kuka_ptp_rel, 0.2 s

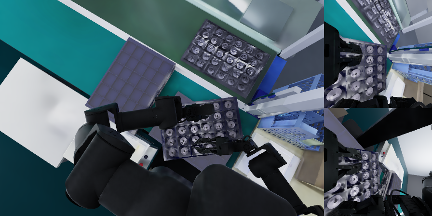R joints -24 -43 71 -85 -2 -20 58, 158 -36 73, -47 66 -59, 82 58 0, 14. L joints -4 31 -46 -109 16 44 -3, 342 -1 53, 42 -52 -74, -78 -62 -2, 5. Camera 139 158 1024, 10 6 -99, 53 -85 0

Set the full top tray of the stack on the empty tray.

R: PTP_REL {A1 -0.02, A2 0.07, A3 0.03, A4 0.17, A5 0.06, A6 -0.10, A7 -0.03}
R: GRIP(14.3)
L: GRIP(0.0)
